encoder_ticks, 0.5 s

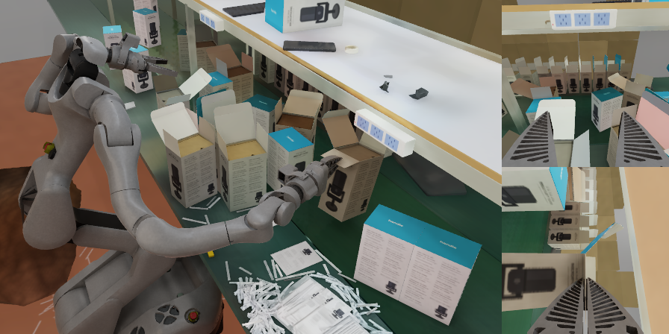R joints -63 -48 27 -92 -34 38 13, 631 -399 297, 92 39 -4, 4 2 100, 3. L joints 88 33 -106 -166 -157 69 54, 334 320 408, 93 -1 -37, -2 -100 -3, 119. Base. Camera -162 -1315 1078, 38 73 -56, 89 -46 0
1334,1502,2350,999,1659,2486,2201,3,3051,2428,845,164,267,2829,2667,119,0,0,2048

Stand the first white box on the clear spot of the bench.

1146,1611,2490,806,1654,2441,2216,0,3051,2428,845,164,267,2829,2667,119,0,0,2048
